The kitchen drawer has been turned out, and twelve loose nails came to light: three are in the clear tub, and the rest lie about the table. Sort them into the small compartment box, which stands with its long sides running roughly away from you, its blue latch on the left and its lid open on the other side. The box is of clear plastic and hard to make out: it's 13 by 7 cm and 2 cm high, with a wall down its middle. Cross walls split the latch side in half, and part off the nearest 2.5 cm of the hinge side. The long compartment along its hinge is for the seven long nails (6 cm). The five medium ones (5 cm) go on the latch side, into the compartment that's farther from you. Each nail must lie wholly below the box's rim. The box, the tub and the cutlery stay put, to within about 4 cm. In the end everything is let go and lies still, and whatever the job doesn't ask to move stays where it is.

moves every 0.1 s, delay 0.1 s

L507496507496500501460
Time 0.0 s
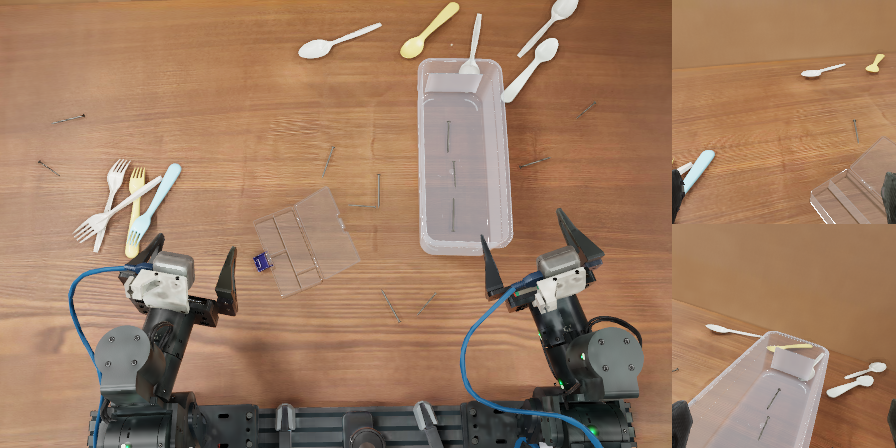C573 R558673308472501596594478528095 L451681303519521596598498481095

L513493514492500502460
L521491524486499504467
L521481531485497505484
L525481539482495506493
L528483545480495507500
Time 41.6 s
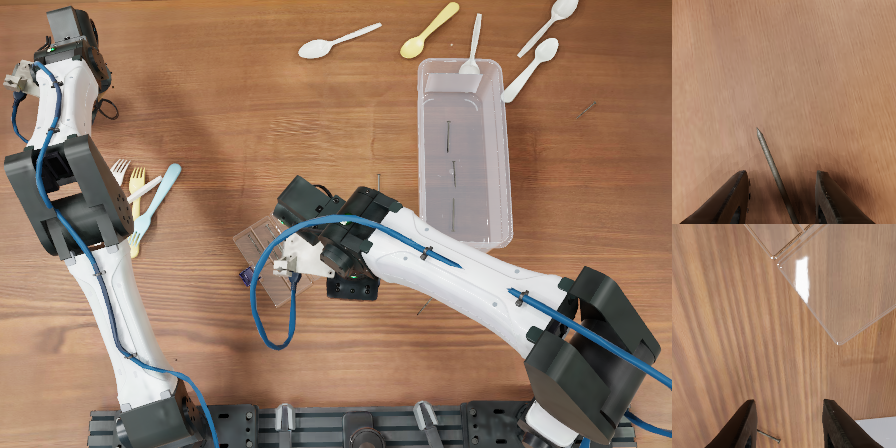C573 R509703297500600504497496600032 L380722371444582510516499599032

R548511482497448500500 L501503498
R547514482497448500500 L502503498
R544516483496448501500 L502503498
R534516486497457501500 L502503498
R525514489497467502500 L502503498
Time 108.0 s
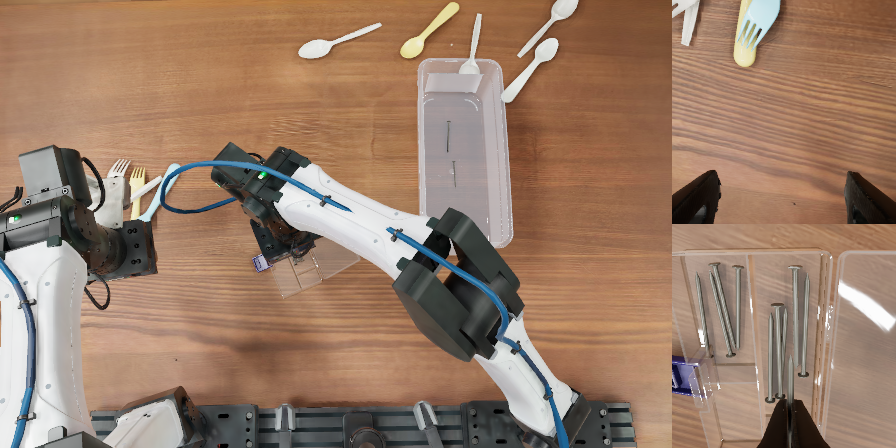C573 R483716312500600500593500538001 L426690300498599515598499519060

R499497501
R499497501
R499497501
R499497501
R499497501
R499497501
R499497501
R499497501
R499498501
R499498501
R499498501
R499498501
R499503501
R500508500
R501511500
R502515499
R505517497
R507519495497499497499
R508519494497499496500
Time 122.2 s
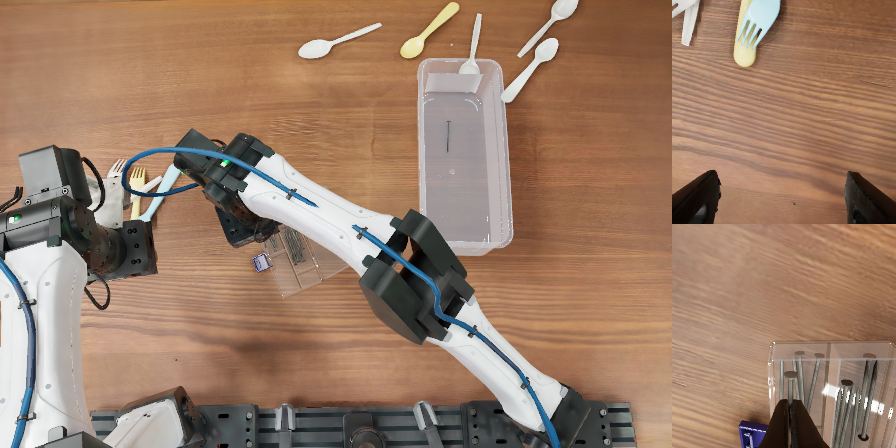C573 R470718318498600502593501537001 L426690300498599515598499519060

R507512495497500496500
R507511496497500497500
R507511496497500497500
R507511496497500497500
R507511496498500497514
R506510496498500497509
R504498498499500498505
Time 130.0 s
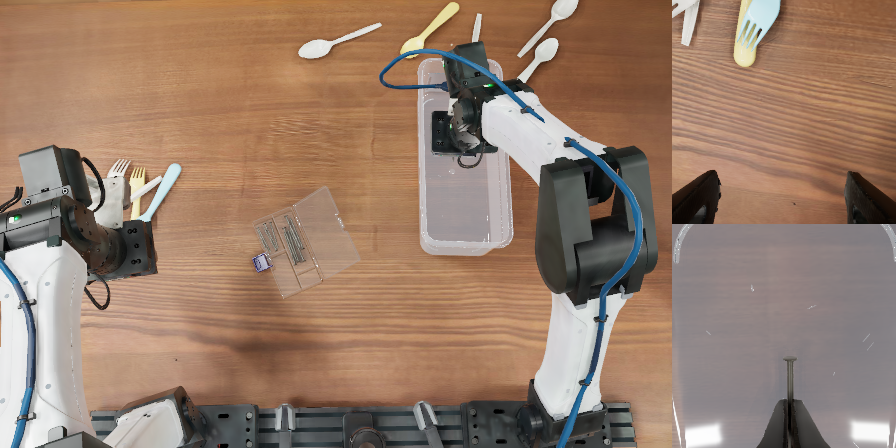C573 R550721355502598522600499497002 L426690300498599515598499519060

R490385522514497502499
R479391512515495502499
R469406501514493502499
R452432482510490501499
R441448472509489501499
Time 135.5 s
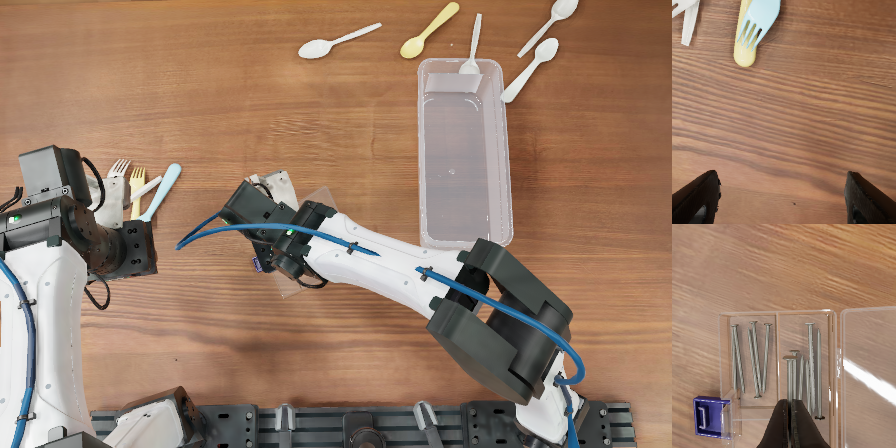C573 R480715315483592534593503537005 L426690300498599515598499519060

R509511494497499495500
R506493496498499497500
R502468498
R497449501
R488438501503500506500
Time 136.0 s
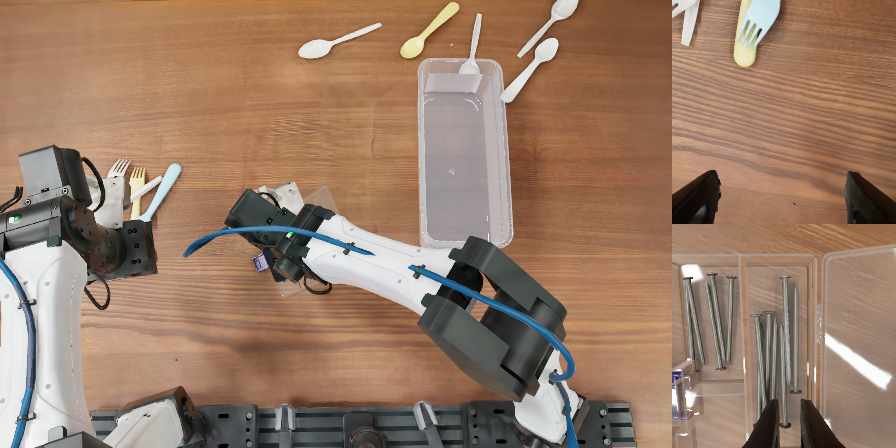C573 R486717311494596527592495538010 L426690300498599515598499519060

R483436499505500509500
R483451489505500508540
R486466481503500506540
R490476487503501505530
R494479496503503505511
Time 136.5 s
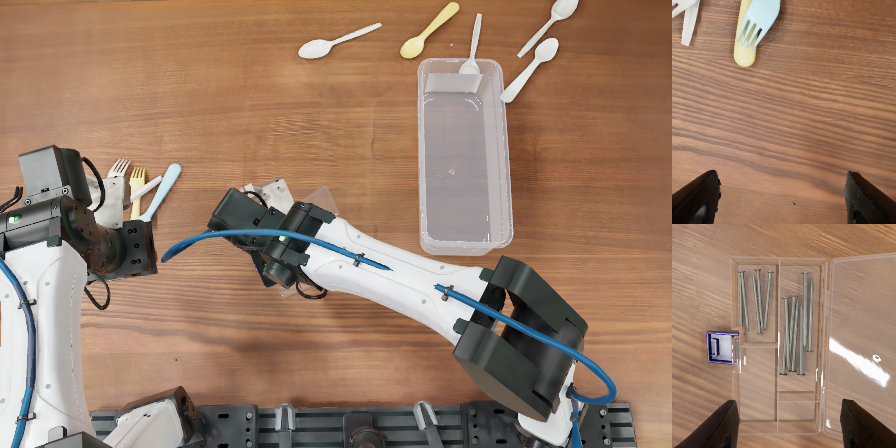C573 R481705306490595529591498541055 L426690300498599515598499519060

R497481502503504504505
R498482503503503504500
R498482503503503504500
R498482503503502504500
R498484503503502503500
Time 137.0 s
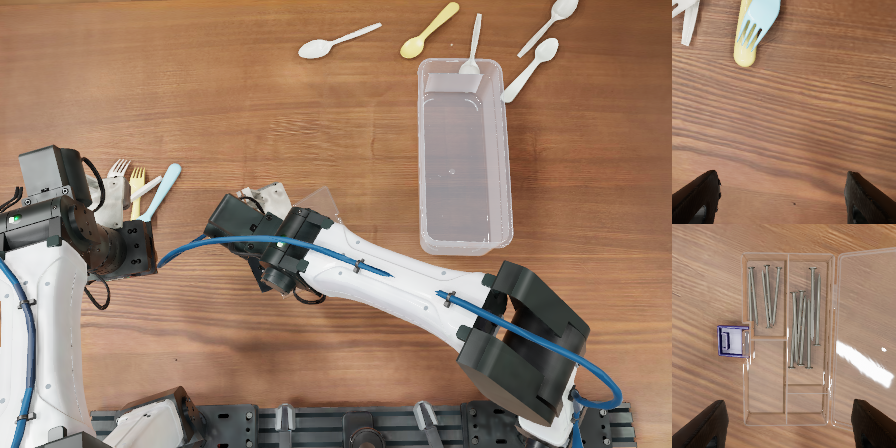C573 R481703306488595530592499539060 L426690300498599515598499519060

R498490502
R497495502
R497497501
R497498501
hold
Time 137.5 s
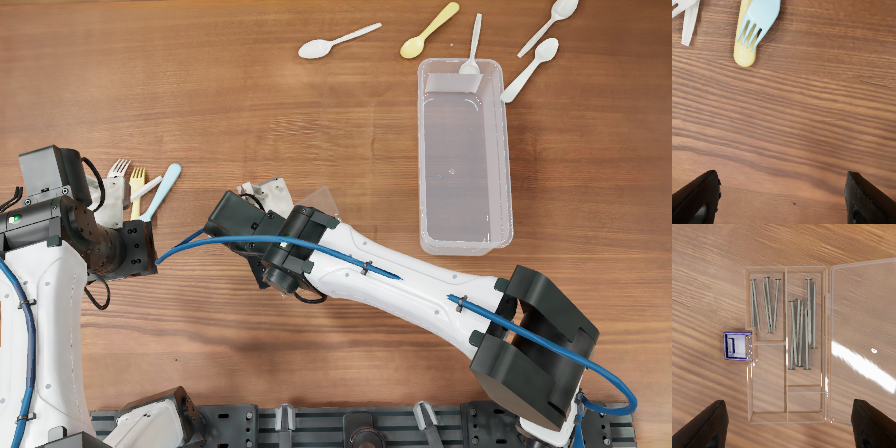C573 R481700307487594532592500538060 L426690300498599515598499519060

hold
hold
hold
hold
hold
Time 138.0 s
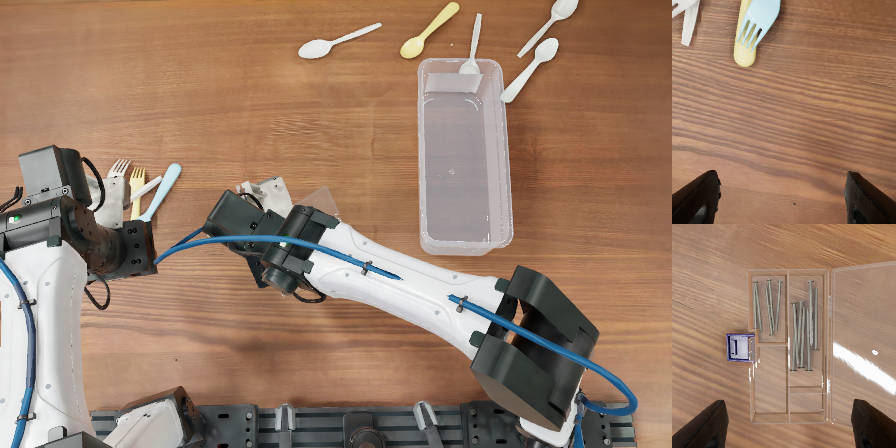C573 R481700307487594532592500538060 L426690300498599515598499519060

hold
hold
hold
hold
hold
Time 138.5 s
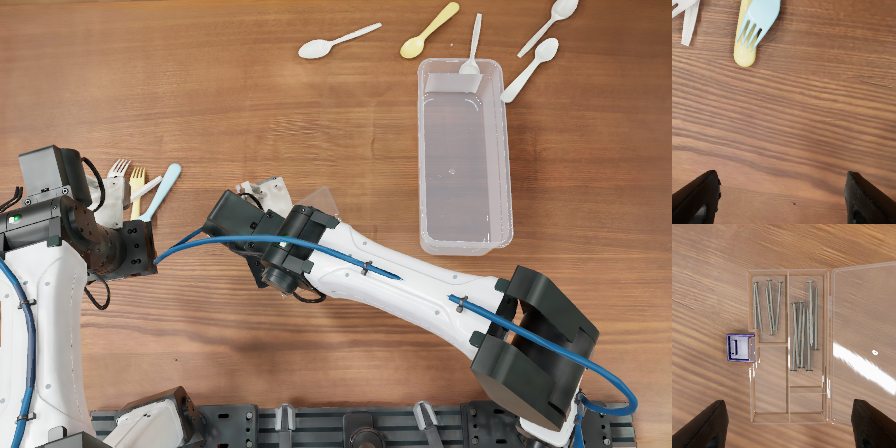C573 R481700307487594532592500538060 L426690300498599515598499519060

hold
hold
hold
hold
hold
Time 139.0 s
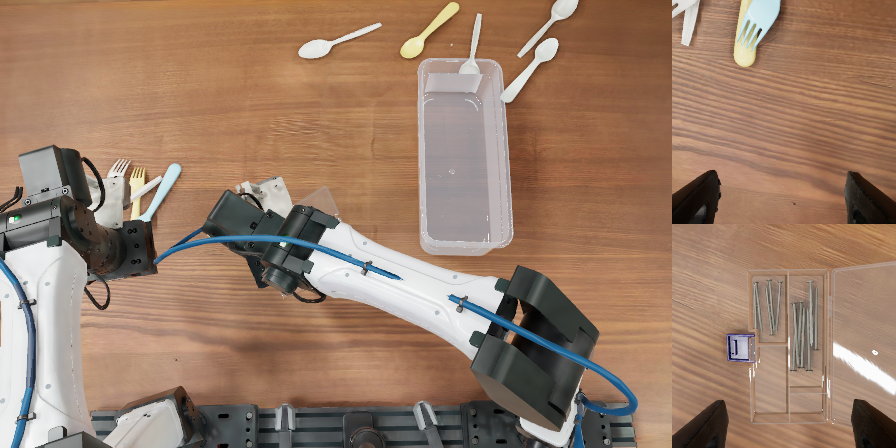C573 R481700307487594532592500538060 L426690300498599515598499519060

done
